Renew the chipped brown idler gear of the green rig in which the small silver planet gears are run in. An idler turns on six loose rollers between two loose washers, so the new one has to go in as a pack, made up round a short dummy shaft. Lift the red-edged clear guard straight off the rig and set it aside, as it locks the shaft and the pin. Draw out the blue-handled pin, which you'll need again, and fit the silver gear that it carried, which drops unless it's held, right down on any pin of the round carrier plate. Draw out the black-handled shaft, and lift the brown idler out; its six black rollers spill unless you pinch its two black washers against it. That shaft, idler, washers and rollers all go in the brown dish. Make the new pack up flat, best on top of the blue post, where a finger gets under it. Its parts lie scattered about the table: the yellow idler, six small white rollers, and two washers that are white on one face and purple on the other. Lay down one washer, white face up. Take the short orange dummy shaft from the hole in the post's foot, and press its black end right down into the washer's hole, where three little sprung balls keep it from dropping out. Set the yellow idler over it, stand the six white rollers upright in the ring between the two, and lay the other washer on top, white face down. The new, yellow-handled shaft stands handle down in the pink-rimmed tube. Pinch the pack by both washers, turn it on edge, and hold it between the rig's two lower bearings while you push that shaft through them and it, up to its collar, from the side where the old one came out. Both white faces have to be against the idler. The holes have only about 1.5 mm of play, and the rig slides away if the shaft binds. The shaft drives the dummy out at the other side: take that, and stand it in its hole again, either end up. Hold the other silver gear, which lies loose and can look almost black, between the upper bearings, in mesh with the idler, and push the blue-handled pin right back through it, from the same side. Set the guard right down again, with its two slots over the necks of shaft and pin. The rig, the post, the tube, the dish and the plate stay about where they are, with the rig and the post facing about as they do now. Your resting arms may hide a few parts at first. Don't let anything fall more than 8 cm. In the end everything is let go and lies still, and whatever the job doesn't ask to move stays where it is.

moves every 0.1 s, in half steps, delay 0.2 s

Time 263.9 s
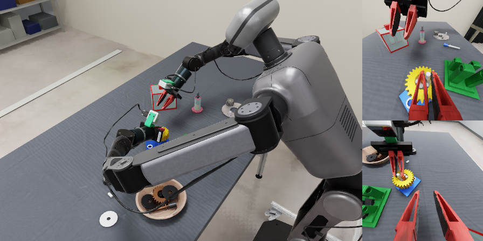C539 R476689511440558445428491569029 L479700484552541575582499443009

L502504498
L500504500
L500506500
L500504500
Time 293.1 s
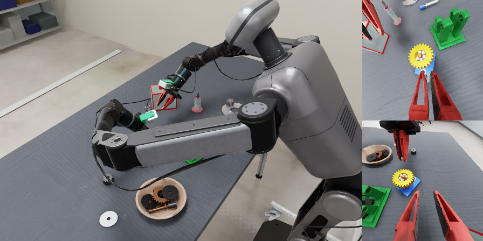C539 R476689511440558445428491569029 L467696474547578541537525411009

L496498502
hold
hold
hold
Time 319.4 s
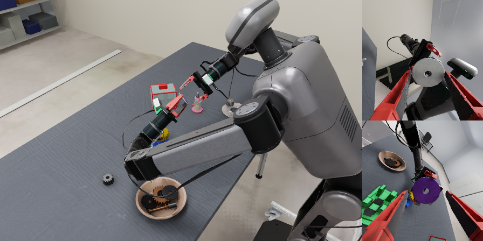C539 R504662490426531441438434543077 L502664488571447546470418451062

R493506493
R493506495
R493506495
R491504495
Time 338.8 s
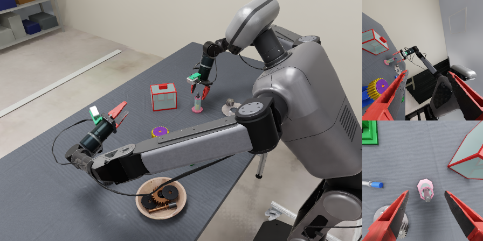C539 R520703554473593477434500576066 L447659467560469574512412453075

R500500500500500500460
R500500500500500500472
R500500500500500498489
R502500500500500500489
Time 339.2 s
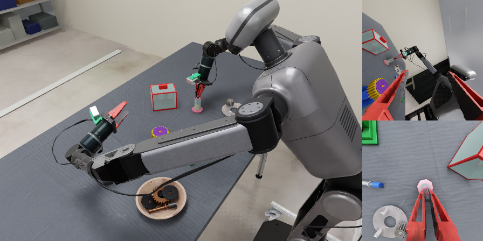C539 R520703554473593477434500575011 L447659467560469574512412453075

R500500500500500500489
R502488500
R502476502
R502468502
R500464502
R500464504
R500464504
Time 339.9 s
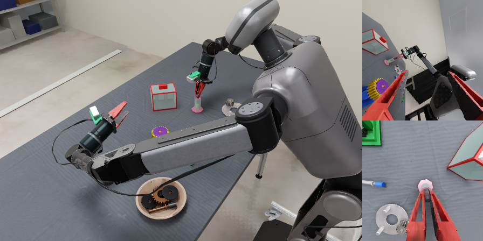C539 R520699553474594476434500575011 L447659467560469574512412453075

R500462504
R502470504
R502470504
R502468504
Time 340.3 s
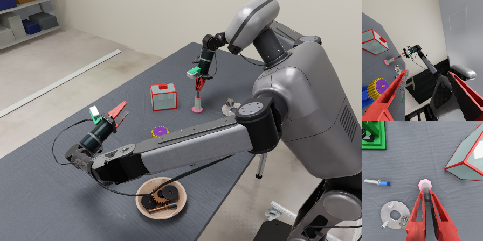C539 R520693553474594476433500575011 L447659467560469574512412453075

R500464504
R500464504
R502464502
R500464504
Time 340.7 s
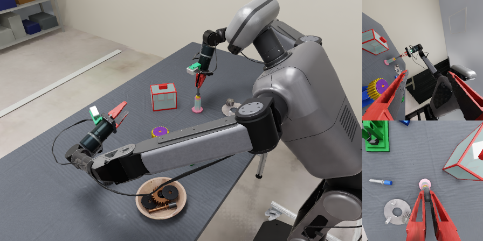C539 R520688553474594476434500575011 L447659467560469574512412453075

R500464504
R500474504
R502486504
R504494502
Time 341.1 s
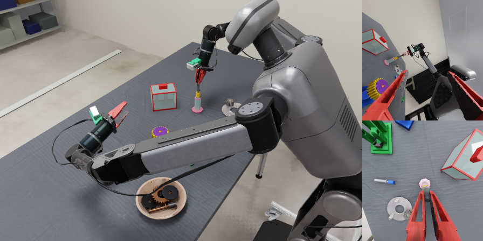C539 R520682553474594476434500575011 L447659467560469574512412453075

R502496502
R502496502
R502496502
R502496502
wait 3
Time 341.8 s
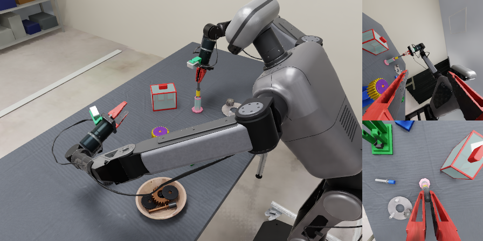C539 R520681553473594477434500575011 L447659467560469574512412453075

L502500500
L504502502498500498500
L506506503493502495500
L508510503487506491500
L508514503483506488500
L513514507480506486500
L517516508478508484500
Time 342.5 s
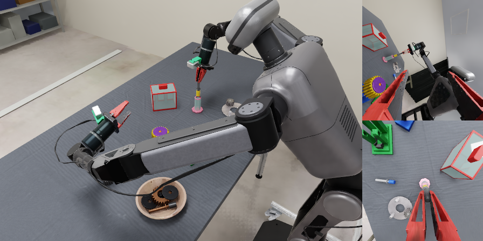C539 R520681553473594477434500575011 L449660469561470573504409460075

L519520506474510481500
L521524508472510479500
L523526510470510479500
L527526509467510477500
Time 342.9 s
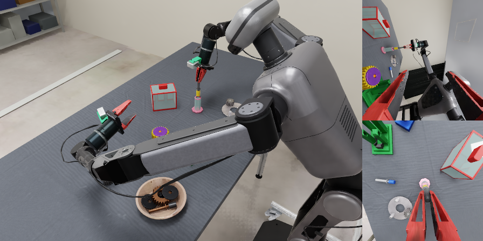C539 R520681553473594477434500575011 L453663471563475574489403477075

L529526509465510476500
L531528507463510474500
L533528507461510474500
L535528506461508474500
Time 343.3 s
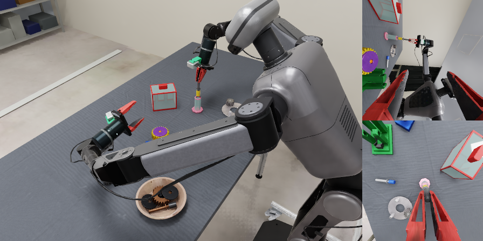C539 R520681553473594477434500575011 L459668474565483574471404503075

L535526506461506474500
L537528504461506472500
L537526504459506472500
L539526504459506472500
